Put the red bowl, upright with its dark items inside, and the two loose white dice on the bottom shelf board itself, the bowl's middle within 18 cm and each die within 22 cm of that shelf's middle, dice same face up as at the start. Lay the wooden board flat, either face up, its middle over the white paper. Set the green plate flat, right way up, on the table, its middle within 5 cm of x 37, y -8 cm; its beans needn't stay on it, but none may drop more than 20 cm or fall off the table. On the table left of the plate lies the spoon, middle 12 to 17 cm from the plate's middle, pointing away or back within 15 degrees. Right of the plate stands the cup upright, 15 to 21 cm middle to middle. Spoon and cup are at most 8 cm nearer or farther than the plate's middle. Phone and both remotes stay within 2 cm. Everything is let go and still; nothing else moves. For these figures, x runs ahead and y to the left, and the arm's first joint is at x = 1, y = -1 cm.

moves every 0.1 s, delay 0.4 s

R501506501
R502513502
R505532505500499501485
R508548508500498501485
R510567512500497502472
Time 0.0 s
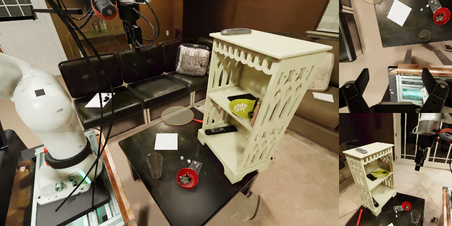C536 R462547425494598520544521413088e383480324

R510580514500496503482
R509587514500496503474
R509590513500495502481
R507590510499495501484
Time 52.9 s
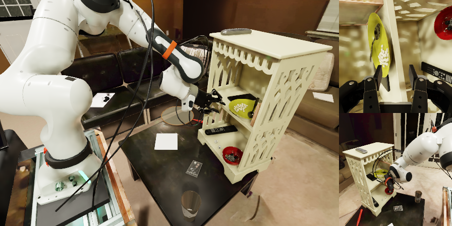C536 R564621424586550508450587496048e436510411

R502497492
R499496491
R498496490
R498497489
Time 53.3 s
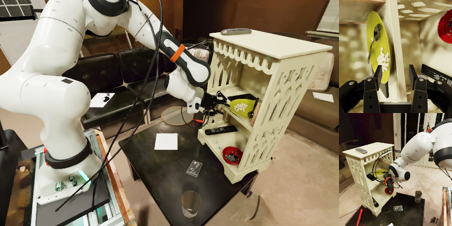C536 R570623424586550510450587493048e443511408

R498497490
R497497492
R495497494
R495498497
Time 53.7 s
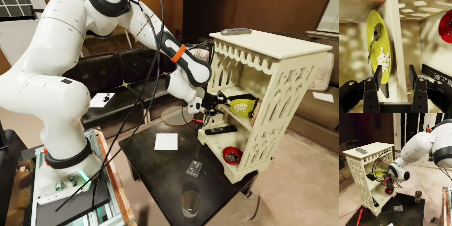C536 R571624424586550510450587493048e444511408

R495500499
R497501500
R498502500
hold
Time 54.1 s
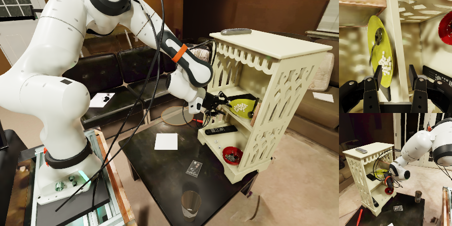C536 R571622422586551509450586495048e444510407

hold
hold
hold
R504498504500500499487
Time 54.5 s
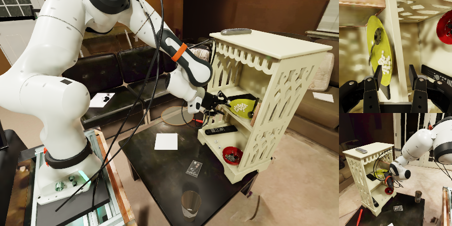C536 R570623422585552509449586495048e444508406

R506497508500500499487
R514500510500500499486
R522505511500500499495
R524509509e520517501
R525514506e523519500
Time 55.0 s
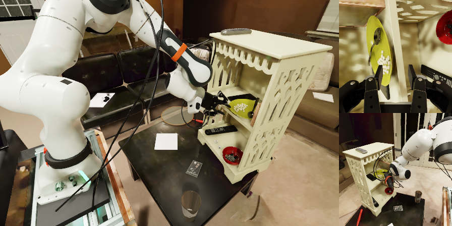C536 R570622422585552510449586494042e444509406

R519514503
R514511502
R509509503
R506508505
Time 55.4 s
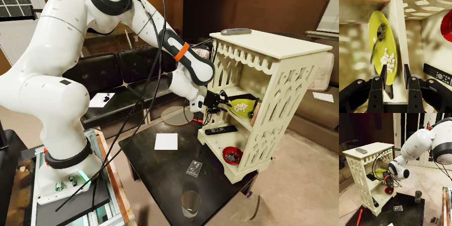C536 R573622424585551511449586494032e446509405

R505507505
R505507503
R504505501499501500468
R503503499499501500468
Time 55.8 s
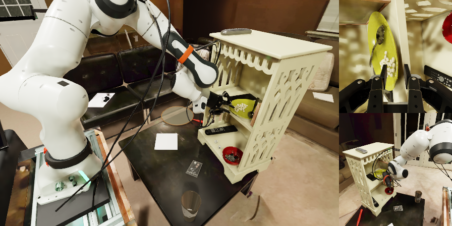C536 R576623424585551510449586494032e450511405

R502500498500500500471
R502497498500500500480
R502496498500500500489
R499500498
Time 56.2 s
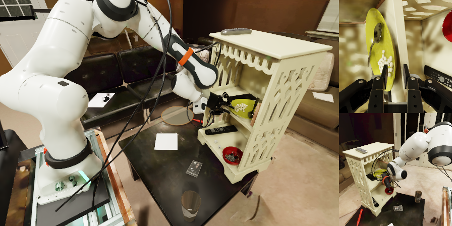C536 R577625425585551510449586494025e450513406

R496497498
R496491498
R496487498
R496483499
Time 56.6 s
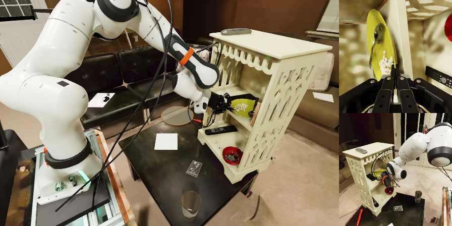C536 R578624425586551509450586494003e451514406

R496484499e497484491
R495486501e497485491
R495488501
R496489501
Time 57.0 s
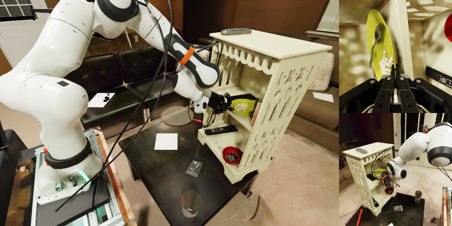C536 R579624425585551509449586494003e451513406

R496490501
R496490500
R496491500
R497492500
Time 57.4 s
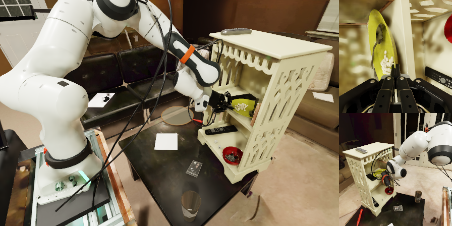C536 R578623425585552509449586493003e451512405

R498495500
R500498500
hold
R502501500
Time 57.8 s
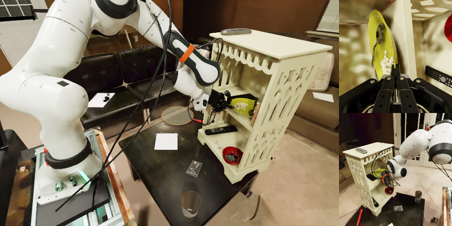C536 R578621425585552509448585493003e450511404

R503501501
R503501501
R502501501
R502501500
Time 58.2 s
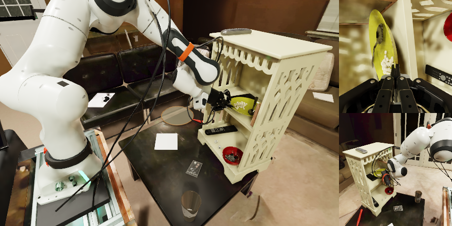C536 R577620425585552509448585494003e450509403

R501502500
R501502500
R501502500
R497502499
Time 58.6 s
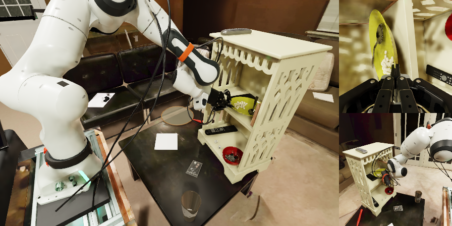C536 R577619425585552510449586494003e450509403

R493502498
R481501495
R469500493
R452497490
R440493487
R431491483e462456480
R427490480e462453473
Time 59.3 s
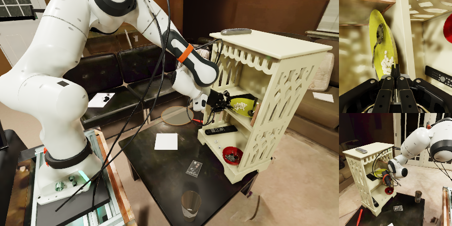C536 R575622423585552509449586493003e448508403

R425490478
R425489476
R425490476
R426491477
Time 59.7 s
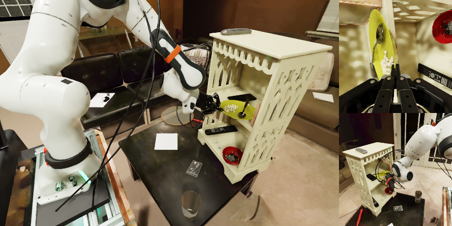C536 R559623421586551509450586493003e440501402

R428497477502503500497
R429502478502505500497
R435512479502507500497e481484483
R442521481501509500497e482496498
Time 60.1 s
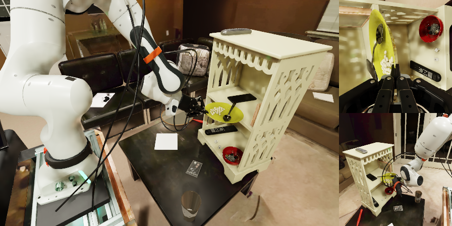C536 R541622416585551509449586493003e431493397

R453533483501513500497
R461541486501515499497
R472550489501517499497
R479558490500518498497
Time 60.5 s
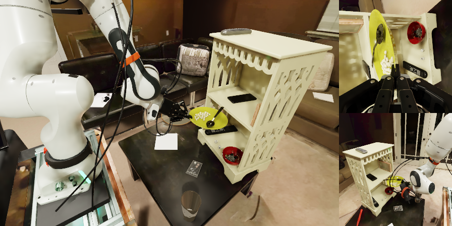C536 R521626410586551504449586496003e424488393

R485564492501520497497
R489568494502520497497
R490571494502520497497
R490573494503520498497e512568542
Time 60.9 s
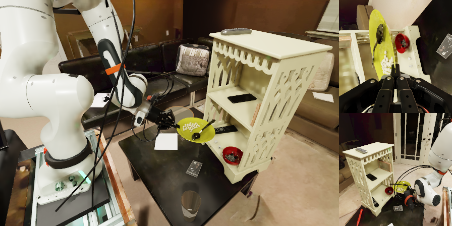C536 R506637405584553490447585504003e420493399

R490573494503521498497e518567535
R490572494503521498497
R490571495502521498497
R489570495501520498497
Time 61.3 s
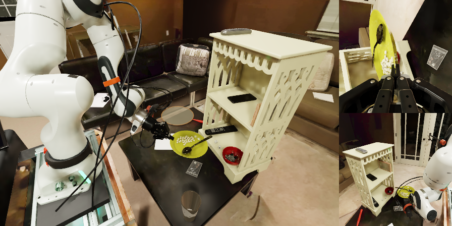C536 R498657401580552469451586515003e419510414

R489570496501520498497
R488571496501520498497
R490570496501518498497
R491569496500517498497
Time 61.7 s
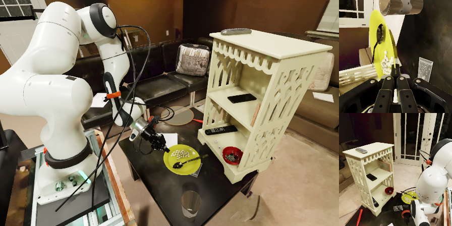C536 R493674398572552454455585526003e424525421

R496568497500513498497
R499568499500509497497
R504565502501505498497
R506561503501502498497e512561492
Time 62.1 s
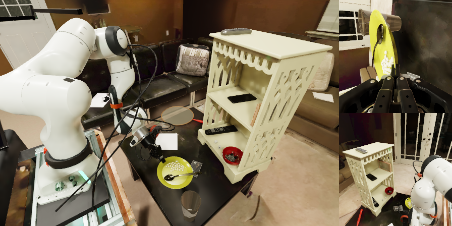C536 R486695395560552439462585536003e431543424

R508551504502500499497
R508543504503500499497
R509532504503499499497
R509524505503499499497
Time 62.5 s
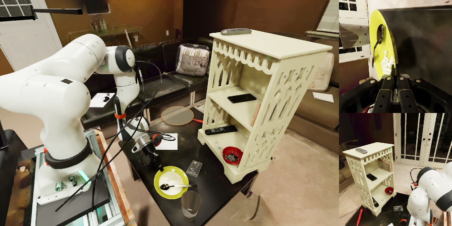C536 R483712393554553434464585539003e435559423

R508516505503498499497
R508511505502498499497
R507509505
R507509505
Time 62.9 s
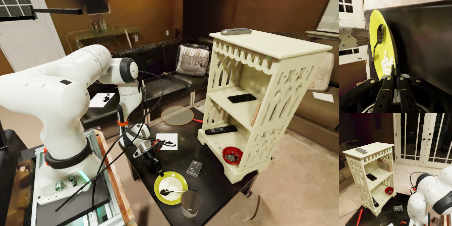C536 R483721393553554434464584540003e437568422

R505508506502498499514
R504507508502498499506
R502506509502498499513
R500504509502498499505
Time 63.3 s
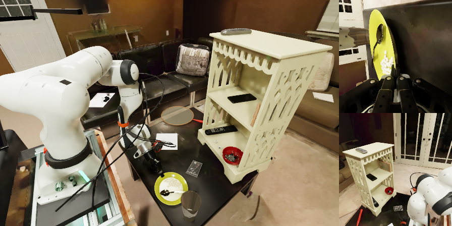C536 R484722393553554434464584540003e437569421

R501503507501499499507
R502502505e504502498
R503502503
R503502502
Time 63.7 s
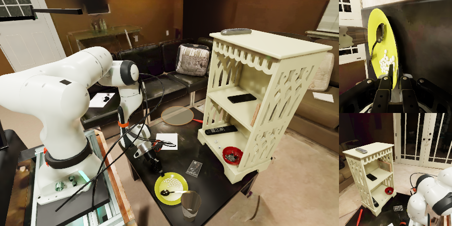C536 R484723395553554435464584541014e437570421

R504502501
R504502501
R503502501
R502502501
